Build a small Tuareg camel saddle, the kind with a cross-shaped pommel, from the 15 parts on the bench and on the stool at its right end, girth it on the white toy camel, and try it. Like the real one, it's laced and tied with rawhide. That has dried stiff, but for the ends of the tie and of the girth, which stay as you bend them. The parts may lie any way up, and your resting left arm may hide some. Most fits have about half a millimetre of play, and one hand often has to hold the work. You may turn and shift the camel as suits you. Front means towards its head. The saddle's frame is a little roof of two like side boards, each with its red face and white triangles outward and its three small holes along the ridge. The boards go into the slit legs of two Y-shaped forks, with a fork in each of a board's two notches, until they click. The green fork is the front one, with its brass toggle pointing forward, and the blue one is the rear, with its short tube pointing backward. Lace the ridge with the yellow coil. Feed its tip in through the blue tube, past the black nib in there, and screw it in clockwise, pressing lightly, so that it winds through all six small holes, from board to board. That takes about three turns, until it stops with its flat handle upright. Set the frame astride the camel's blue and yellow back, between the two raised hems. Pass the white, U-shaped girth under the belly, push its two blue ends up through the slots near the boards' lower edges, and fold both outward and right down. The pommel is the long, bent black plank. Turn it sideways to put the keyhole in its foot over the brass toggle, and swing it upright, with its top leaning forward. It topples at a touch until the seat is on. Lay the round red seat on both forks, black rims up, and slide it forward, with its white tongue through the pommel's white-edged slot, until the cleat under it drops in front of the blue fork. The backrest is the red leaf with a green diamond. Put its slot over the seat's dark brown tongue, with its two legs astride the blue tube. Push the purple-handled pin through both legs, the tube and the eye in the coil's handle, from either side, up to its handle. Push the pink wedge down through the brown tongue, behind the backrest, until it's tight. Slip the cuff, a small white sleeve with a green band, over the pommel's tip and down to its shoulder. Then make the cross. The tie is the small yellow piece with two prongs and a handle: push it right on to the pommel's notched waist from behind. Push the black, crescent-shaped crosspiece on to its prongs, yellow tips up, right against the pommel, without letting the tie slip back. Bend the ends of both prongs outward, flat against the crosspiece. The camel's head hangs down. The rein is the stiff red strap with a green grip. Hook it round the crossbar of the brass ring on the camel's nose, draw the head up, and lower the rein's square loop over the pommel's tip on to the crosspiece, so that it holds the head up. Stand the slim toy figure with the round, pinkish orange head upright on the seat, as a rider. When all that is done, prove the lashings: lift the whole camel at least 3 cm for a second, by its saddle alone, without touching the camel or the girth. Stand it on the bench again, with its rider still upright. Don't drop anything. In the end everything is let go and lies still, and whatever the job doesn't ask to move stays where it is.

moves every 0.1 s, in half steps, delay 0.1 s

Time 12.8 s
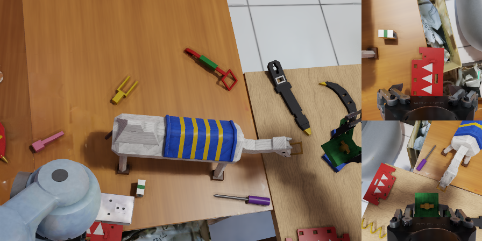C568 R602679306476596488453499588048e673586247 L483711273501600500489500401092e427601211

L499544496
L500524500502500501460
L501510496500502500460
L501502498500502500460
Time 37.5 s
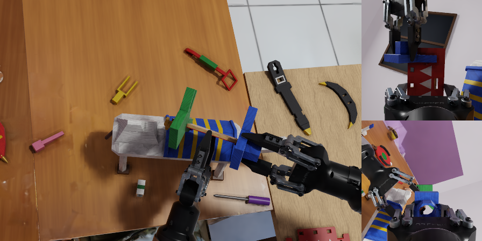C568 R544651298408518536497408538050e685610222 L538663309528462588528591530073e456654187

R514526508495504494490 L502490499
R515526506497502495490 L502490499
R515526506498502493490 L502490499
R514528508498504493490 L502490499
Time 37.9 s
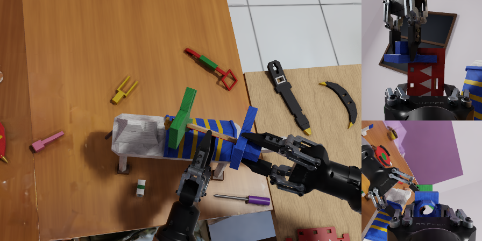C568 R544651298408518536497408539050e685610222 L538662309528462588528591530073e456654187

R514526508498504493490 L502490499
R514526508497504495490 L502490499
R514526508497504495490 L502490499
R517528505502498480490 L502490499
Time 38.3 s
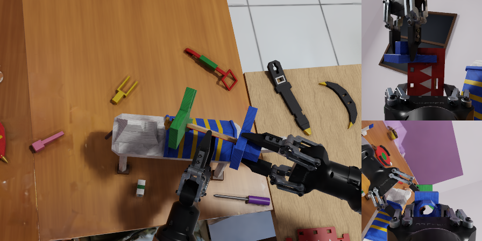C568 R544651298408518536497408539050e685609222 L538662309528462588528591530073e456654187

R522530502508492465490 L502490499
R525530501511490457490 L502490499
R526534495511488457490 L500492500
R527534493511488457490 L498494501
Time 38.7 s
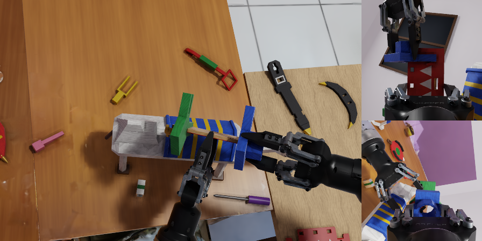C568 R545651298411534531475408529051e685606225 L539662308529462588529591530074e457654187

R529538492509488455490 L497496503
R530540490509488455490 L493498504
R528538491509488457490e491496516 L490498505
R530540490509490457490e488500519 L489498507
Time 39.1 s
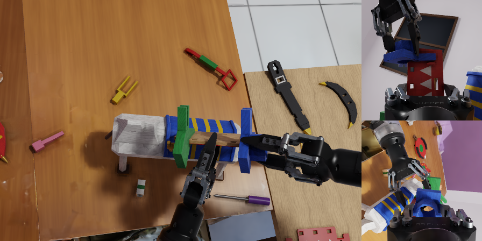C568 R547652297420553528450415516053e684602229 L540661307529461587530591530073e457654187

R533540493509490455490 L488498507
R535540494509490455490 L488498507
R538538497509490455490 L486496506502496501460
R542540498509492455490 L485498508502496501460
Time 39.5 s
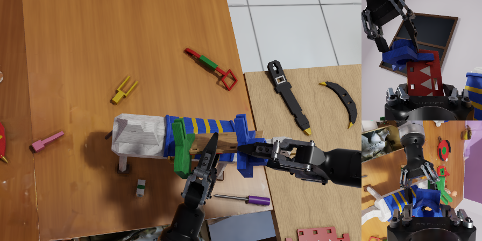C568 R548653295430567526432427504056e681601234 L541662307529461587530591530069e457654187

R544540500510492453460 L485498508502496501460
R544540498512492453460 L483498508501496502460
R546538501512492453460e468496537 L483498508501496502460
R547534503512492453460e466496538 L483498508502498501460
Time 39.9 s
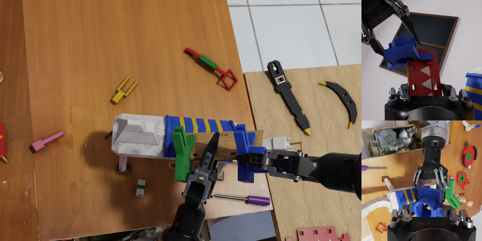C568 R551655293449582528414450489061e674598244 L541662307529461588530591530059e457654187

R546526507511492455460 L484496506502498501460
R543522511513492456460 L484498506501496502460
R540516514514492458460 L486506504499496502460
R504496499508492479521 L495530503493500502468
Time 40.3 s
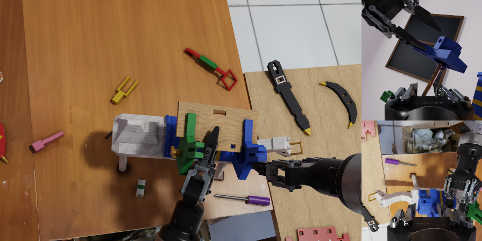C568 R559659294473591533404479480026e667595251 L539657308528458586530589534017e457654187

R502496501504498495537e493484508 L498526499493500502482
R502500501500500500530e502488501 L500516500495500503493
R504500501500500500511 L502510499498500501494
L500504500498500499494
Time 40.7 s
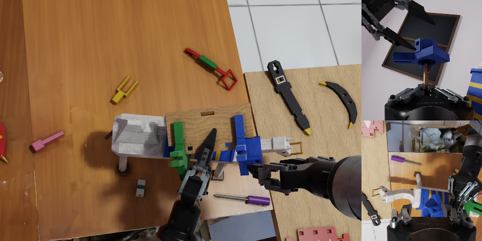C568 R558659294475591534404482478062e665593253 L539660308528460587529590532006e457654187

L500502500500500500494
hold
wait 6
R511482491502492507500
R523464484504486514500
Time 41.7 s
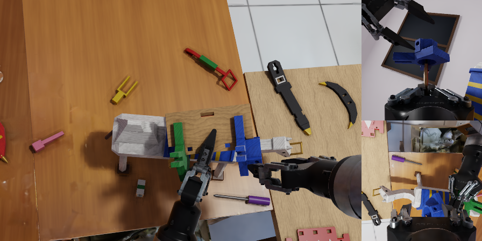C568 R559658293473590533405480476062e669593249 L539661308528460587529590532006e457654187

R520470489512474529500
R504486495520460539500
R509502492520458537500
R506498495521458535500
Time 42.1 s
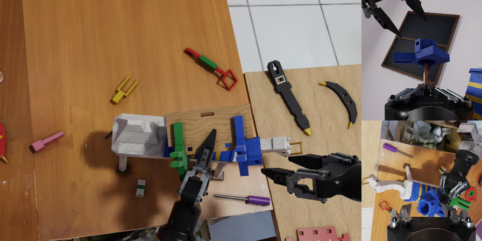C568 R561653293443575534422464449062e683594232 L539661308528460587529590532006e457654187

R505502504521456535500
R508508515521454533500
R508518523519452533500
R506528529517448534500
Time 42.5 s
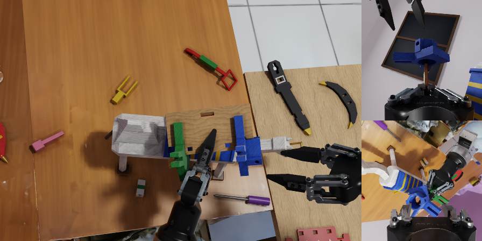C568 R559652293421556523449458425062e689597222 L539661308528460587529590532006e457654187

R502542534511450534500
R501552540506454531500
R504542535502478515500
R509522526
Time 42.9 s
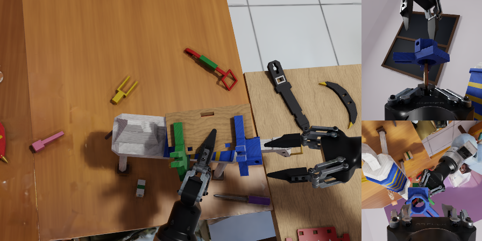C568 R557659298406535495488457411062e683604231 L539661308528460587529590532006e457654187

R503502505
hold
hold
R481506501
R466512502
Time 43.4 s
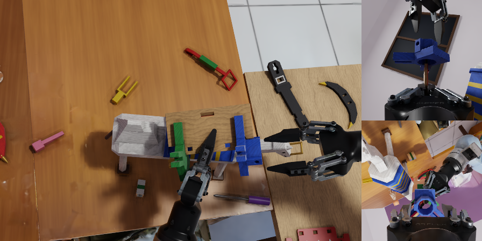C568 R557659300406535496488457410062e681605233 L539661308528460587529590532006e457654187

R465512500
R473512500
R479510500
R480508498
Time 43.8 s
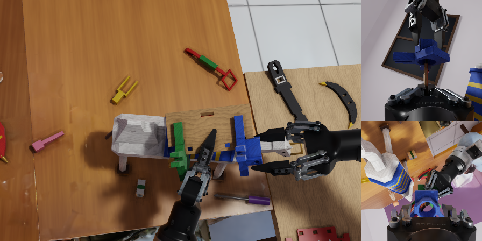C568 R551661300406535496488457410062e678607235 L539661308528460587529590532006e457654187

R486506498
R488504499
R490504499
R486504498
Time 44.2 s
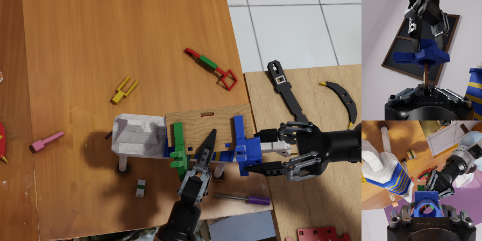C568 R549662299406535496488458410062e677608236 L539661308528460587529590532006e457654187

R486506498
R486506498
R492504500
R496502501502500501460
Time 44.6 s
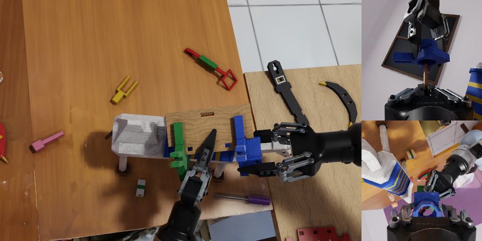C568 R546663299406535496488457410062e676609237 L539661308528460587529590532006e457654187

R498502499502500501460
R499502498500498500460
R499502498500498500460
R498502499500500500460
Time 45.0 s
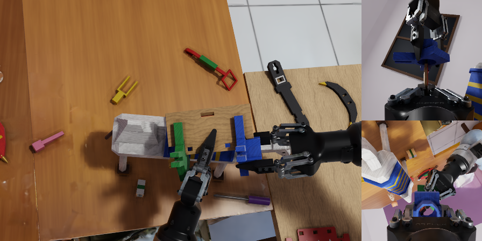C568 R546663299406535496488458410050e676609237 L539661308528460587529590532006e457654187

R498502499500500500460
hold
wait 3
L500500500500500500514
L500500500500500500514
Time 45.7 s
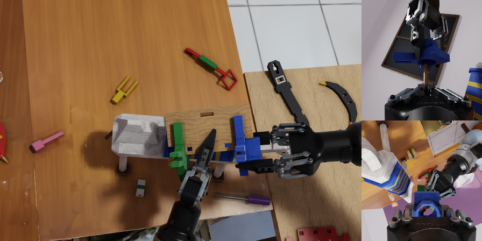C568 R546663299406535496488458410050e676609237 L538661308528460587529590532007e457654187

L500500500500500500512
hold
R501496502
R501496502 L500500500
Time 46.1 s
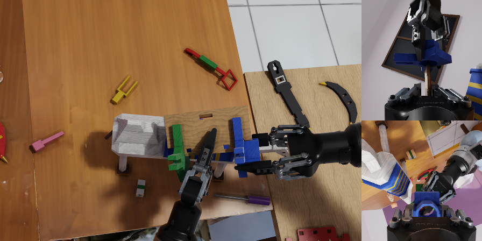C568 R546663299406535496489458410050e676609238 L539660308528460587529590532019e456654186

R501496502
R501496502
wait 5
L491514474
L484528447
L481540430
L484540428
L490516464520500496540
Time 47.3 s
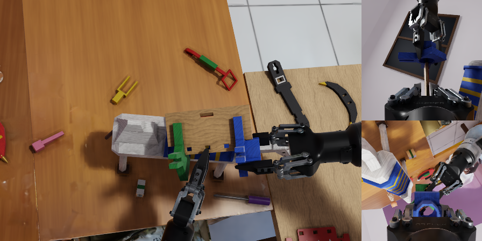C568 R546663299406535496489458410050e676609237 L535666297528460587529590532019e457654182

L499492496540498491540
R497494497479512506490 L500496515526496495540e559538518
R496486493459524513490 L496506513506498500540e526516495
R494486484452526515490 L493506502498498499531
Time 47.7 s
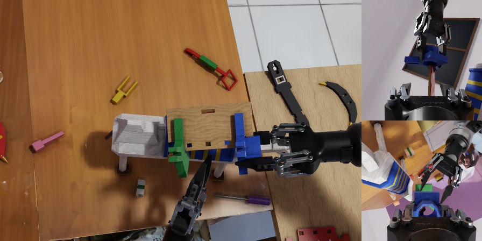C568 R546661300405530500483445418050e677610235 L535664297526444579532582548072e463658183

R491486481452524515490 L498504499498500499519
R489484482454524516490 L500500500500500500506
R491484483454526516490
R491484481452526515490e516520461
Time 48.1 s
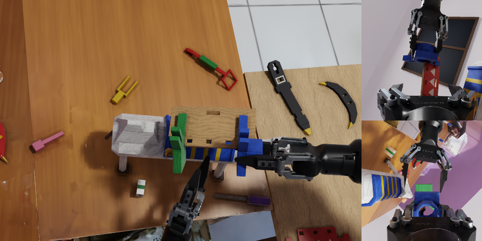C568 R545658298403521511477419447050e680612229 L535665297525444579532582547091e464659181

R489482480452524515490e516518461 Le508506488
R489480480453526517490 Le510506486
R489480482454526516490 L498504499
R490482478454524516490
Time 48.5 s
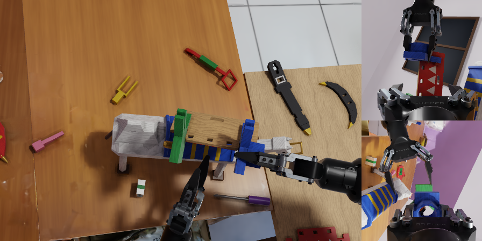C568 R544655296404517524479404484050e683614223 L535664297525444579532582548091e464659180

R487478480455526518490
R489482482454526516490
R488482478454524516490
R490484485476512510490e503510484
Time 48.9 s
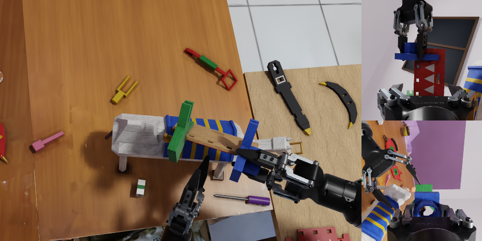C568 R542651294409516538491403520050e685614219 L535665297525444579532582548091e465660180

R491494487495500503490e499512489 Le507504490
R497498497 Le507504492
hold
R497500497
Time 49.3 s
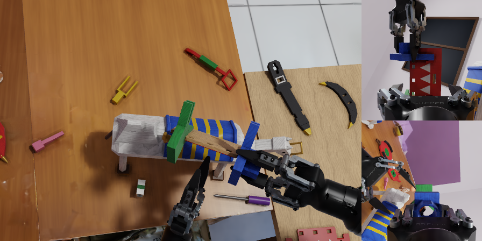C568 R541650292409516538492403523050e686615217 L535665297525444579532582547091e465660179

hold
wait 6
L506488516499496496500
L511476533498492493500
L511470534500494494500
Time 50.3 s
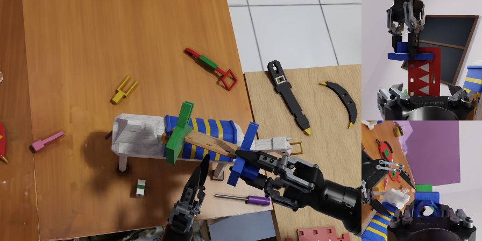C568 R541651292409516538492403523050e685615217 L536664299522445581532582547091e467661180

L506470529
L501484517500498500460
L500490506501500498460
L499496502501500498460
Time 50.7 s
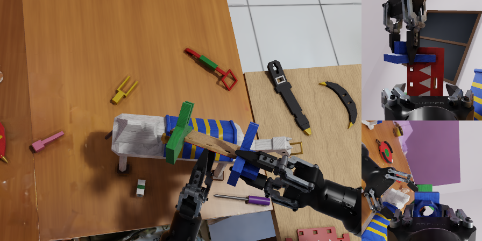C568 R541651292409516538492403523050e685615217 L537660303521445581533582548073e469661182

L499498502500500500460
L499496502502500501460
L499496502502500501460
hold
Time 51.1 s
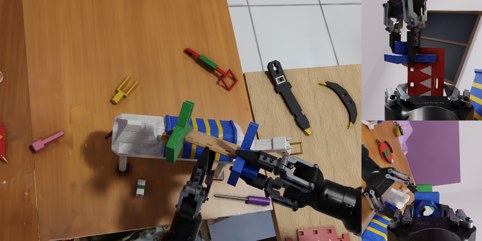C568 R541650292409516538492403523050e685615217 L537660303521444580533581548073e469661182

hold
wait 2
R501502498498500499514
R501502498498500499514
R501502498500500500512
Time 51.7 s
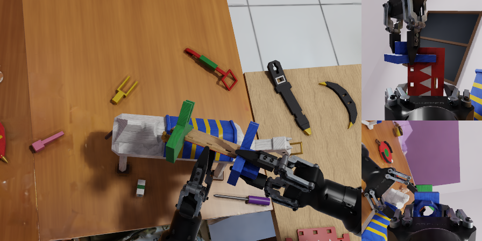C568 R541650292409516538493403523059e685615217 L537660303521444580533581548073e469661182

R503502503
R504504501
R502504501
hold
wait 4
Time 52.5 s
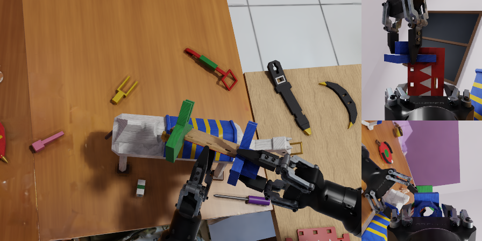C568 R541650292409516538493403523062e687613215 L537660303521444580533581548073e469661182

R531494488
R559490476
R549460462485504502530
R522428452470506504530
R483396443458504502522
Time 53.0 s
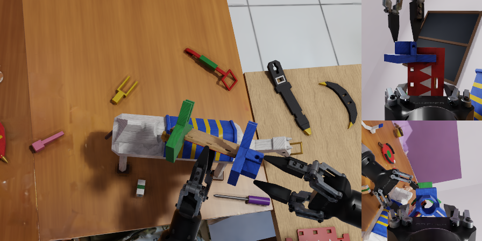C568 R550647287410519539494405532078e691607210 L537660303521444580533581548073e469661182

R463390443449504497506
R447392440447502495500
R447410445445500490500e470528566
R453440453444496484500e451540596
